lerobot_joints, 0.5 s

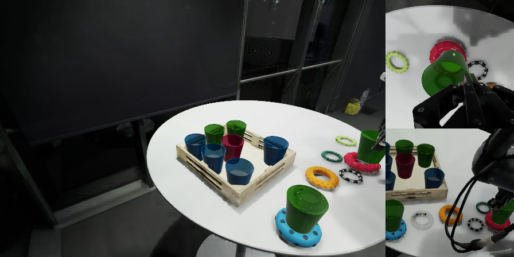R joints -26 -1 9 -157 7 164 -55, 419 -124 108, 16 0 -99, -54 84 -8, 4. Camera 286 563 448, 76 -42 -49, -51 -86 -4
{"j1.pos": -26.3, "j2.pos": -1.4, "j3.pos": 9.3, "j4.pos": -157.1, "j5.pos": 6.9, "j6.pos": 163.6, "j7.pos": -55.4, "grip.pos": 4}

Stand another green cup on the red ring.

{"j1.pos": -26.4, "j2.pos": 0.5, "j3.pos": 9.0, "j4.pos": -156.1, "j5.pos": 8.0, "j6.pos": 165.9, "j7.pos": -56.4, "grip.pos": 0}
